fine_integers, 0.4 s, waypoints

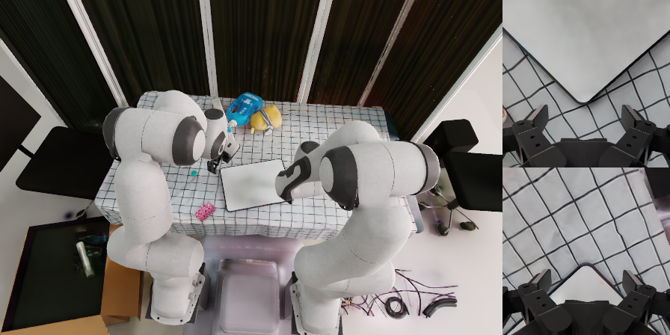R 370 -167 52, 0 1 -100, -89 46 0, 85. L 484 169 50, 0 0 -100, -90 44 0, 85. Camera -200 -8 1108, 54 3 -84, 9 -100 2
36975,-16654,5199,-16362,26778,108,8490,48352,16929,4992,16604,-26616,28,8499

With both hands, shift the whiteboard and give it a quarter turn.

37290,-16780,5327,-16228,26824,9,8490,48563,17076,5073,16368,-26833,-59,8499
